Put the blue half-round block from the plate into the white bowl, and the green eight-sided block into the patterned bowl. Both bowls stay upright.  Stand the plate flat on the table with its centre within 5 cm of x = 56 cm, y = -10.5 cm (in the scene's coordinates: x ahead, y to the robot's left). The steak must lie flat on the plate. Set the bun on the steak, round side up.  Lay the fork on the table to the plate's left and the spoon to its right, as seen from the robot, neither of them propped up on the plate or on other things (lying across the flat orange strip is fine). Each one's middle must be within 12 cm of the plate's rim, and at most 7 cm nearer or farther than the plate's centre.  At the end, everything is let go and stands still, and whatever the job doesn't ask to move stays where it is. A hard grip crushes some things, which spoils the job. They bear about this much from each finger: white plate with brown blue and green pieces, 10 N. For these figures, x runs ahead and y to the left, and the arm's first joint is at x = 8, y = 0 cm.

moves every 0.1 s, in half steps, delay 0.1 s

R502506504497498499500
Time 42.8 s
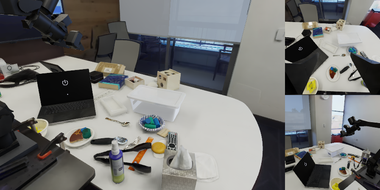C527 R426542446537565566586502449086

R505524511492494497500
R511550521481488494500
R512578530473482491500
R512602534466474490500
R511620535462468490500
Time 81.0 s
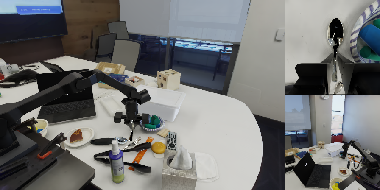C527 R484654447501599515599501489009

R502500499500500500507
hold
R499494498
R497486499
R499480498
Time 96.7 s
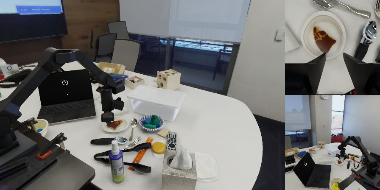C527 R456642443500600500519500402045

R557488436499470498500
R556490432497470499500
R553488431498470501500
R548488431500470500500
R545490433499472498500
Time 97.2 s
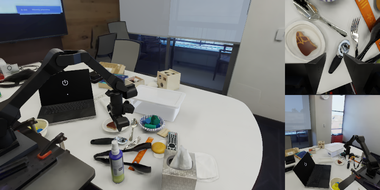C527 R469639428499600500541500409045

R539490438499474498500
R532492444499476498500
R526494449500480500500
R520494459500484500500
R515496468497488499500
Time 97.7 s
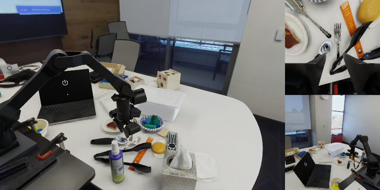C527 R477638414500600501559501419045

R509496482499492498500
R504498494
hold
hold
hold
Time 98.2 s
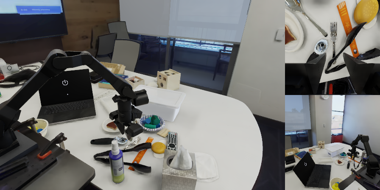C527 R479637411500600501563501422045

hold
R503510501503500496494
R505520502507498492494
R504528503512496487488
R504528503511496486488
R502518504506496490488
R501516502504498496495
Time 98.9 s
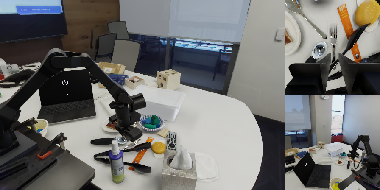C527 R480642411508599507564500423021

R501516502504500498491
R498520501
R498520501500500500505
R501518502
R500516500
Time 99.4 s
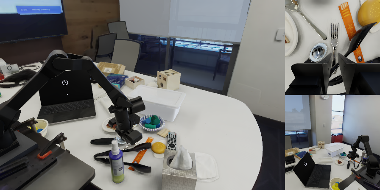C527 R479646412510599509565501424015

R500512500
R501512502
R501512502
R501512502
R502510499
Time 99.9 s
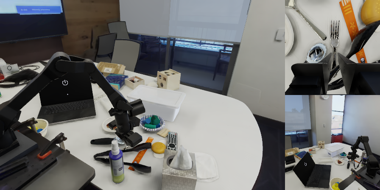C527 R479649412510599509565501424015

R501508502
R501508502
R500510500
R501510502
R502510499
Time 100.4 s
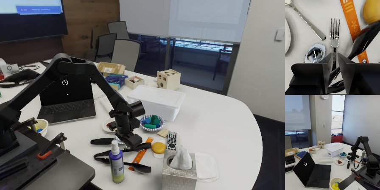C527 R479651412510599509565501424015

R500510500
R501508502
R501508502
R501510502
R500506500
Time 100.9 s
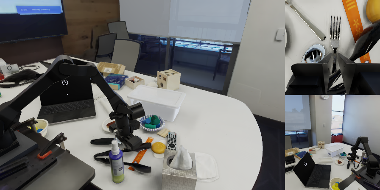C527 R479654412510599509565501424015

hold
hold
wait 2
R500500500500500500495
R502500499500500500495
R500500500500500500493
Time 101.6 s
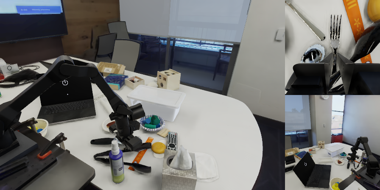C527 R479654412510599509565501424010

R500500500500500500494
R500498500500500500495
R500498500500500500495
R508498507501500497495
R515498513503500496504
R522496518504498496500
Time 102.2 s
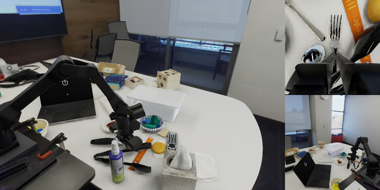C527 R480654412511599510565500424007

R522494518504500496500
R521494521504500496500
R521494519504500496500
R521492519506500495500
R521492516505500493500
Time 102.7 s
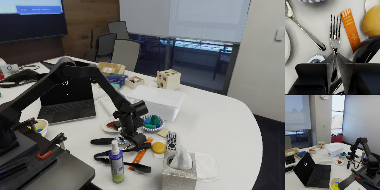C527 R486653417515598514565501424007

R523490520507500492500
R522488518507500492500
R521490519507500492500
R521490519507500492500
R522488518507500492500
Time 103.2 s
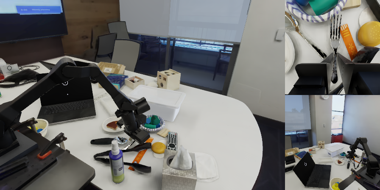C527 R491651421521596519565501424007

R521486516507500492500
R513490512505500493500
R507486505
R504478503
R504470504
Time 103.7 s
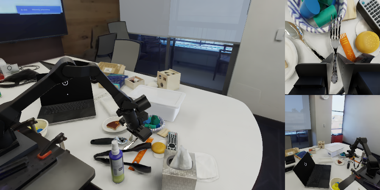C527 R494648424525594522565501424007

R506470504
R504470504
R504472503
R504472503
R504470504
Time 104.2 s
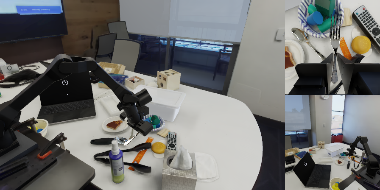C527 R495640425525594523565501424007

R505480502
R503492501
hold
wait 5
R487502515498498501500
R454504556498490505500
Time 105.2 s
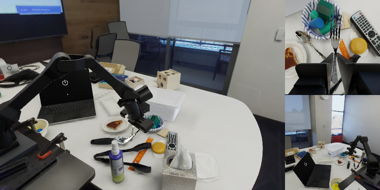C527 R496638426526594523565501424007

R406510603496482509500
R360512637493472513500
R326514645489468514500
R308512634486466512500
R300512611485468510500
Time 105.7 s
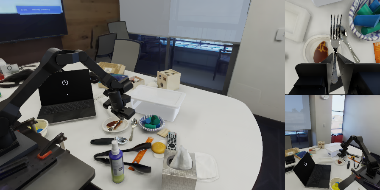C527 R465640454513597521579502439007

R318508579486472507500
R355506550489478505500
R411504524492486502500
R466502508498494501500
R496500500
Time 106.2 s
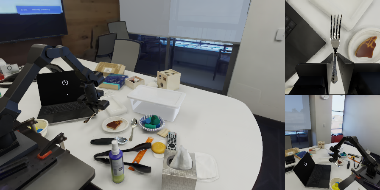C527 R430641469505599513590501456007

hold
hold
hold
hold
hold
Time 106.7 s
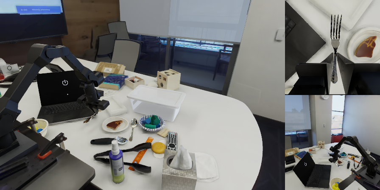C527 R430642469506599513590501456007

hold
R500506500
R500516500
R501522502
R498530501
R501528502
R500526500
R501524502
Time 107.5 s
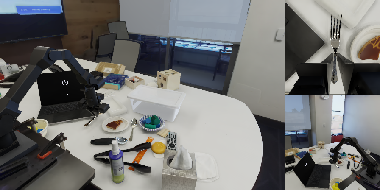C527 R430647469506599513590501456007

R501526502
R499516503
R500514500
R501514502
R500514500
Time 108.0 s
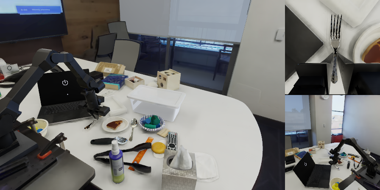C527 R430652469506599513590501456007

R500512500
R501506502500500500514
R499502503500500500511
R499498503500500500508
hold
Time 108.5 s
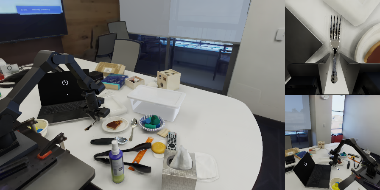C527 R430654469506599513590501456019

R500490500
R500482500
R501474502
R498474501
R499480498500500500512
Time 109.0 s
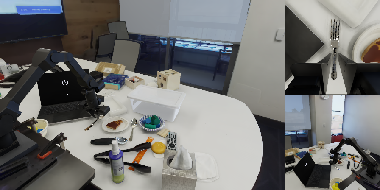C527 R430649469505599513590501456017

R502484499500500500512
R499488498500500500521
R500488500500500500514
R500486500500500500524
R501486502500500500513
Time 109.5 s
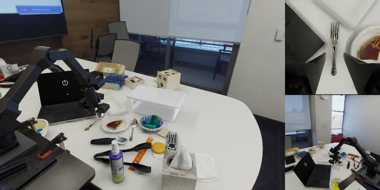C527 R430646469506599513590501456049

R500492500500500500509
hold
hold
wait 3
R513500498500504500500
R551496495502512499500
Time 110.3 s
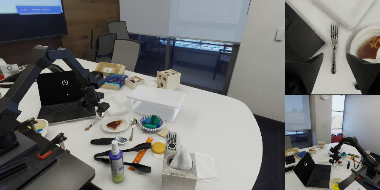C527 R430645469505599513590501456060

R605490486504524496500
R653488466506536495500
R685486441508542494500
R705482414508548494500
R711480381507552492500
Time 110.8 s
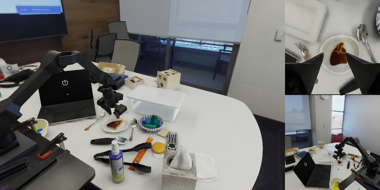C527 R463643460513598515574501433060

R705478355507552492500
R683480337506550490500
R653482332504546491500
R621484344504538491500
R585488375502528495500
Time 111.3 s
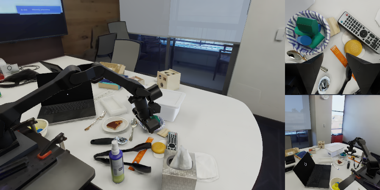C527 R510638423526596512539501408060

R548494425501518497500
R517496471502506499500
hold
hold
hold
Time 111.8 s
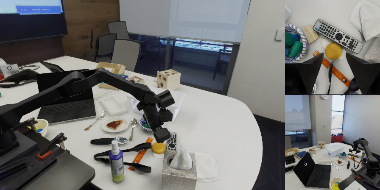C527 R518637409529595510529501404060

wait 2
R501510502500500500509
R501520502500500500509
R502524504500500500516
R501526502500500500509
R499518503500500500506
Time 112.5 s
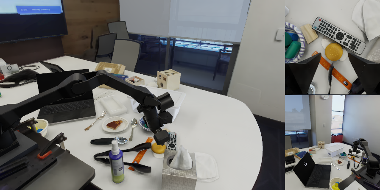C527 R518642410529595510530501404081

R500514500500500500504
R498518501
R501518502
R501516502
R501514502
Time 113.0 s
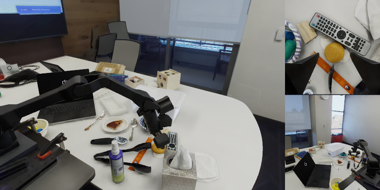C527 R518646410529595510530501405084

R500514500
R500512500
R500510500
R498512501
R502510499
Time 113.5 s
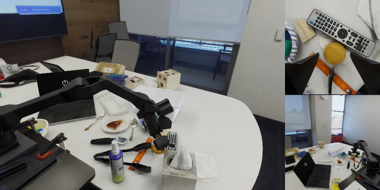C527 R518649410529595510530501405084

R500510500
R498510501
R501508502
R500510500
R498510501
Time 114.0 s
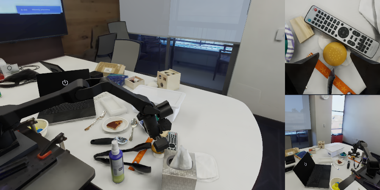C527 R518651410529595510530501405084

R501508502
R501510502
R500506500
R499506498
R498508501
